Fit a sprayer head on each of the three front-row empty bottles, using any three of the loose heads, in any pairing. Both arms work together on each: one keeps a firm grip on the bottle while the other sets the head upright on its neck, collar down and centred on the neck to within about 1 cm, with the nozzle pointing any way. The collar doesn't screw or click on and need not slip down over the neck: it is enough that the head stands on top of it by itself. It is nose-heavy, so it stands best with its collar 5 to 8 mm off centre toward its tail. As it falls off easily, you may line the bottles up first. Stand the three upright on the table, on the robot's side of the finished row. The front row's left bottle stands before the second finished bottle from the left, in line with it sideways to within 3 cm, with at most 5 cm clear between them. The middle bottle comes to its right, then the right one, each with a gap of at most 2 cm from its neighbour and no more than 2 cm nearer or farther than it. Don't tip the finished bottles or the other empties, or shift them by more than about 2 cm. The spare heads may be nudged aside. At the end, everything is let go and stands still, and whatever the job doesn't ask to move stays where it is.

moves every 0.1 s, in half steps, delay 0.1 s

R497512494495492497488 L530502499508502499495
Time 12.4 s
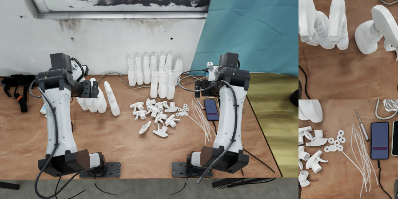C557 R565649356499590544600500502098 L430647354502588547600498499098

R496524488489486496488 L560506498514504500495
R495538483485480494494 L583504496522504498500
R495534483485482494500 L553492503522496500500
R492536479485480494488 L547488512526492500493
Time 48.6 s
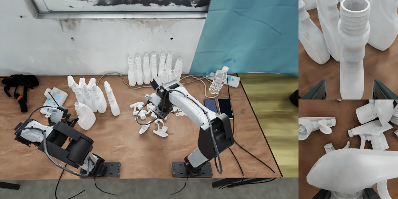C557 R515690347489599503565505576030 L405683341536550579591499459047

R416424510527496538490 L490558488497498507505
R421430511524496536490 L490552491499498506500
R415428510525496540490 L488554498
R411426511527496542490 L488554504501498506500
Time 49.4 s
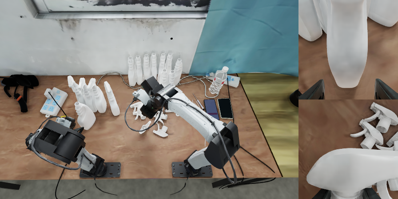C557 R493676345460590519555507583030 L405704337535554577591499460052

R404444510525496542490 L489528510
R400446511526496544490 L489506510
R402448510525496542490 L489494508
R398444511526496544490 L495492507
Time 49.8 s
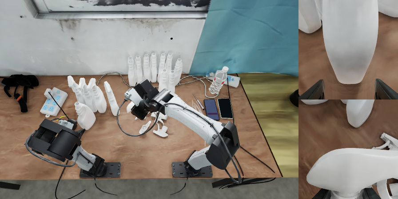C557 R480672344447581524550507586030 L404710338533554577592501460052

R395440514528498546490 L499492504
R397446513526498544490 L499492504
R395450516526498544490 L501492504
R394450520526498544490 L501492504
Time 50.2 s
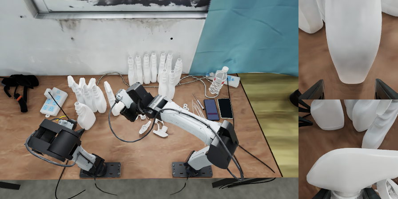C557 R468669342434570527545507589030 L404710338533554577592502460052

R399448517526498544490 L501492504
R397442515526498546490 L501492504
R395438514528498548490 L501492504
R399438513526498546490 L501492504
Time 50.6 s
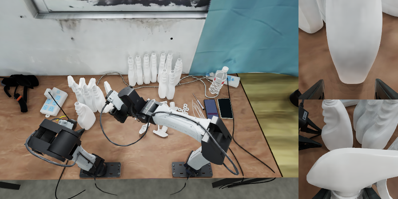C557 R455668342424558529540505592030 L404710338533554577592502460052

R403450512526500544490 L501492504
R413460511523500543490 L498492502
R422464509521500541490 L498492502
R443462510516502536490 L498492502
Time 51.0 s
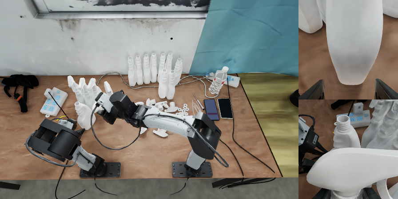C557 R441667342416545531535502594030 L404710338533554577592500460052

R461466509513504530490 L498492502
R473470509510504525490 L498492502
R479480506508504521490 L498492502
R481486505505504517490 L498492502
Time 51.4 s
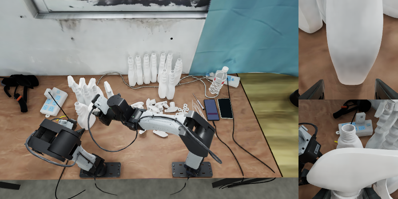C557 R435669342412537532534500594030 L404710338533554577592499461052

R482488503505504517490 L498492502
R484486503505504515490 L496492503
R484486503505504515490 L496494503
R485486505505504515490 L496494503
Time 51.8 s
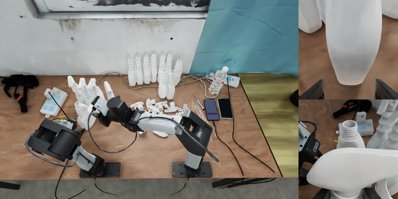C557 R434671342412536532534500594030 L404710338534554577592499461052

R487484504505504515490 L496494503
R488480504503504516490 L496494503
R488474504503504516490 L496494503
R488470504505504515490 L496494503
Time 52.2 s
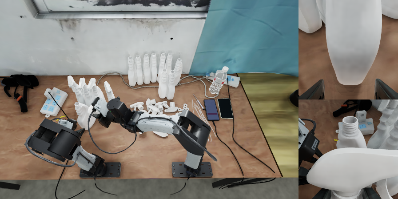C557 R433673342412536532534500594030 L404710338534554577592498461052

R488472504504504513490 L496494503
R490474504504504513490 L498496502
R490474504502504514490
R490474504502504514490
R490474504502504514490
R490474504504504513490
R490474504504504513490
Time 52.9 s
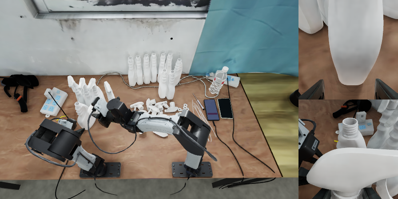C557 R433673342412535533535500594030 L404710338533554577592499461052

R490476504504502512490
R492480503502502510490
R492482503502502510490
R492482503502502510490
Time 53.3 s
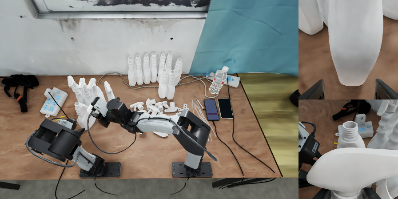C557 R433672342412533533535500594030 L404709339533554577592499461052

R492482503502502510490
R494480503502502510490
R494480503502502510490
R494482503504502510490
R494484503503502508490
R496486503503502508490
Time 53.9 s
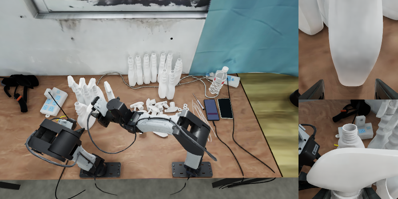C557 R432671342411532533535500594030 L404709339533554577592499461052

R496490501501500506490
R496490501
R496490501
R496490501
R496490501
R496490501 L505502507
R496490501 L511502516
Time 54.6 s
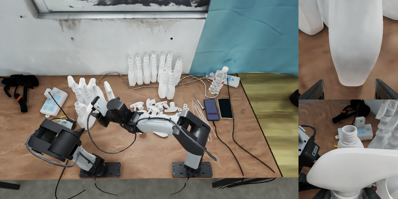C557 R432671343411531534536500593030 L404709339533554577592500461052

R496492501 L516504524
R498492500 L518506523
R498496500 L511508516
L507508515
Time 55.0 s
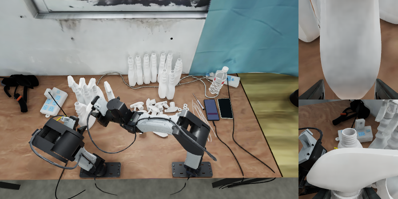C557 R432670343411530534536501593030 L406709342534554577591501459052

L506508513
L506506513
L504506510500498498494
L501506508500498498494
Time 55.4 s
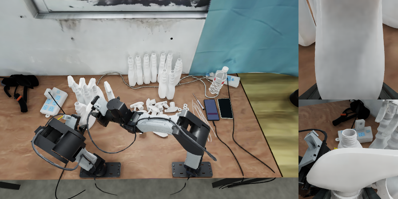C557 R432670343411529534536501593030 L408709345534554577591499460051

L503508504500498498487
L504508501500498498490
L504508497500498498495
L504508497
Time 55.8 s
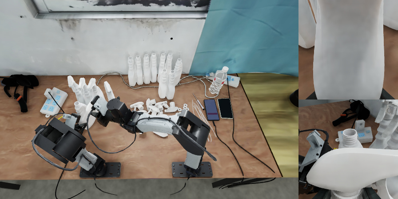C557 R432670343411529534536501593030 L408709346534553578592499460039

L504508497
L504508497
L504508497498500500488
L505508495498500500488
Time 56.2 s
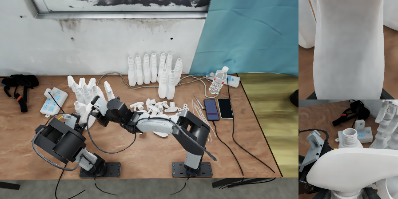C557 R432670343411529534536501593030 L408709346534553578592499461038

L505508495498500500489
L503508495498500500490
L503508495498500500490
L503508495
L503508495
L503508495
L503508495
L504508497
L501508494
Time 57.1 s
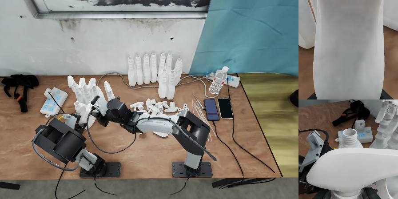C557 R432670343411529534536501593030 L408709346534553578592500460037

L497506492
L494506491
L492506489
L492506491
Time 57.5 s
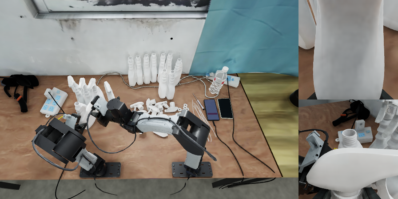C557 R432670343411529534536501593030 L408709346534552578592500460037

L493506493
L493506495
L493506497
L491506497
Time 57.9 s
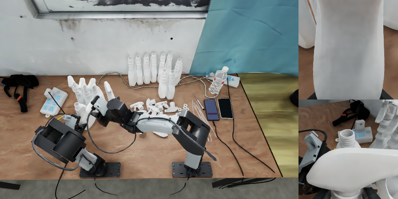C557 R432670343411529534536501593030 L408709345534552578592500460037

L491506497
L491506497
L491506497
L491506497
L493506497
L495506497
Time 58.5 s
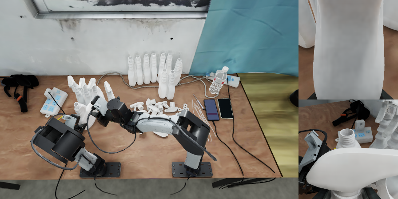C557 R432670343411529534536501593030 L408709345535552578592499460037

L495506497
L495506497
L495506497
L495506497
L495506497
L495506497
L498506498
L498506498
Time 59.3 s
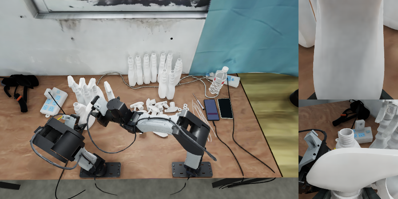C557 R432670343411529534536501593030 L407709345535552578592499460037

L498506498
L498506498
L498506498
L498506498
L498506498
L498506498
R475480510502506498490 L500504498
R451460520504512497490 L500504498
R428440530504516497490 L500504498
R425428535506518497490 L500504498
R429442538503518493490 L500504498
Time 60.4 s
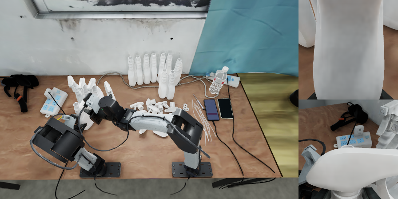C557 R425666345411529536538500593030 L407709345535552578592499460037

R434464541500518490490 L502504498
R438492541498514488490 L500504498
R440512540498510488490 L500504498
R460532529496506490490 L500504498
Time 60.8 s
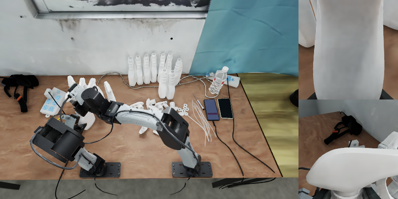C557 R410657352414527543544498590030 L407709345535552578592499460037

R479544518499504492490 L502504498
R497544509499504494490 L500504498
R501540506 L502504498
R501538506 L500504498
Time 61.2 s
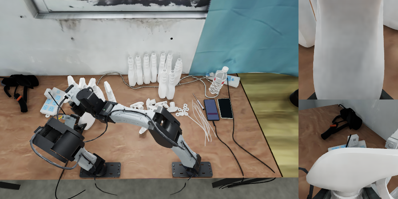C557 R406664354416532544545497589030 L407709345535552578592499460037

R499536506 L500504498
R501524504503502506490 L502504498
R504520499503502506490 L502504498
R511520494505502507490 L500504498
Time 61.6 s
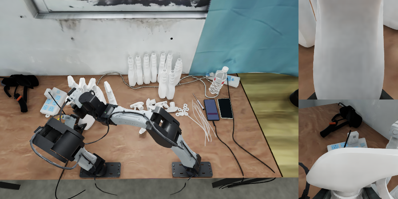C557 R406668354415529544545497589030 L407709345535552578592499460037

R517520491505502507490
R522520486505502507490 L500504498
R524520484505502505490
R522522486508504509490
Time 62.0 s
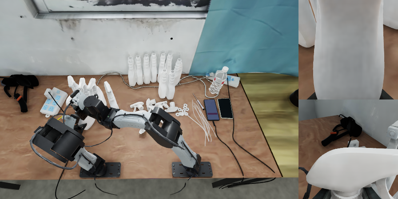C557 R407668353413519545545498589030 L407709345535552578591500459037

R516524487510504511490
R511518492513502518490
R505512493516502522490
R501518496515502520490 L498504498495496497490
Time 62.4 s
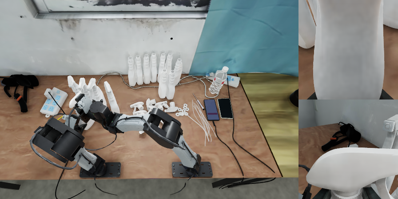C557 R410670351412510546546498589030 L407709345535552578591501458037

R498522498515502518490 L498504498495496497490
R496522501512502510490 L498504498495496497490
R494524503509502505490 L498504498495496497490
R492524503 L500504498
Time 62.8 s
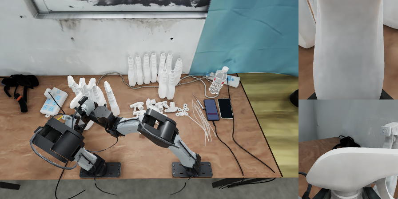C557 R410670352412494547547498588030 L407709345535552578591500459037

R490524502
R492512499500502490490
R493500495498502488490
R493502495498502488490
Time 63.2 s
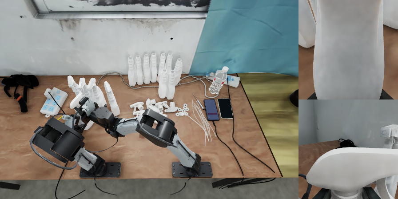C557 R409670352412491547547498588030 L407709345535552578591500459037

R493502495498500488490
R495502495498500488490
R495502495498500490490
R495502495498500490490
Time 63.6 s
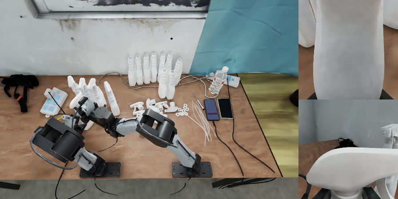C557 R409670352412492547547498588030 L407709345535552578591500459037

R495502495498500490490
R495502495498500490490
R495502495498500490490
R495502495498500490490
R497502494498500490490
R497502494499500492490
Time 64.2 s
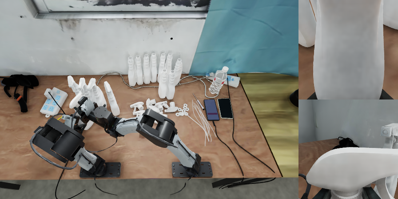C557 R409670352412493548548498588030 L407709345535552578592499460037

R497502494
R497500494
R497500494
R497500494
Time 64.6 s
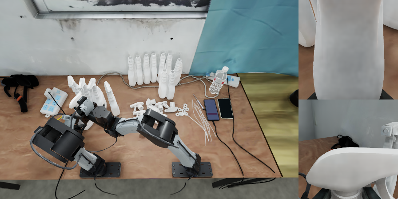C557 R409670352412496548548498588030 L407709345535552578592499460037

R497500496
R497500494
R497500494
R499500494
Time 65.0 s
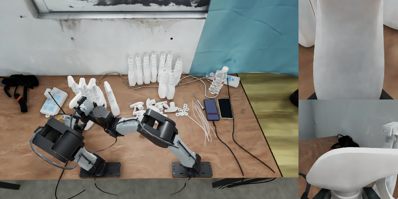C557 R409670352413496548548497587030 L407709345535552578592499460037

R499500496
R499500496
R499500496
R499500496
R499500496
R499500496
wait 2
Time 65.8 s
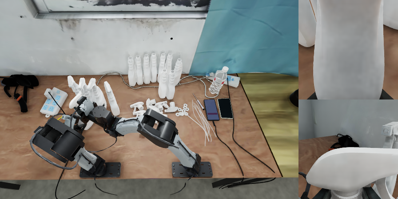C557 R409670352413497548548497587030 L407709345535552578592499460037

R499500496502498500514
R500500498
R500498498500498500512
R500490502
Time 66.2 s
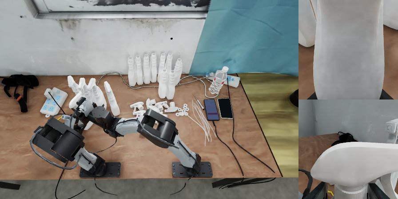C557 R408671351412499548548496588042 L407709345535552578592499460037

R520482497 L502504498
R538474487
R563468477 L502502498498500500506
R576454471504500510500
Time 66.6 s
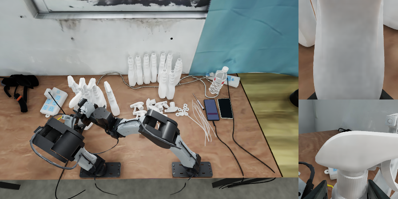C557 R412673349412502547547496588042 L407709345535552578592499460037

R567448477504502513500
R571448486502504512500 L502500498498500502514
R578452495499506506500 L502500498500502502505
R589460497496506501500 L502496500
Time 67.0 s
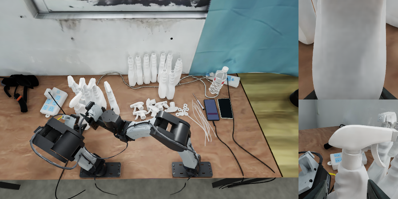C557 R421671344412505546546495589042 L407710345534554577592498461042

R592468507491508495500 L507484505508502499504
R594482515488510490500 L510480509512504496506
R597498522483512485500 L510476511513504496500
R570508521486510488500 L510474511515504495500
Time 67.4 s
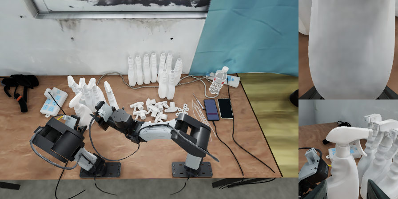C557 R437665341413511548548495588042 L406712343532559574592499462050

R570512517484510487500 L504472501515504495500
R576518516483508483500 L500470490515504495500
R594518517480510479500 L497468482515504495500
R572508516484510487500 L501466492518506497500
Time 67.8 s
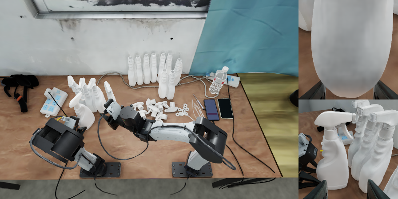C557 R446666341416521549550496587042 L405712342531559574593498463049

R569510513484508487500 L502464488518508499500
R575522510481508481500 L503460479518508499500
R591524513480510477500 L497458470518506499500
R571514512483508485500 L503460481518508497500
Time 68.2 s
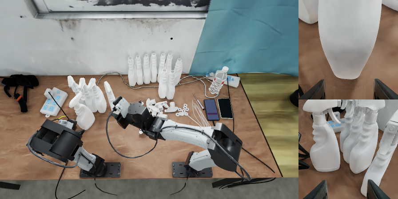C557 R460666342421534550553497585042 L403711336531559574593498464049

R570518509483508485500 L532460485518506497500
R576524508483508481500 L557458488518502497500
R591518509480510477500 L572454484516496497500
R568508509485508484500 L558458492516496497500
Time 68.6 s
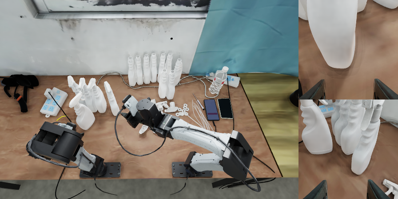C557 R472668342426546550556499583042 L406710331531559574593498463049

R566506509487506484500 L561456502516498497500
R570502509487504482500 L571458510515500495500
R585494512487506482500 L587454514515500493500
R562486510492504487500 L569458515517498491500
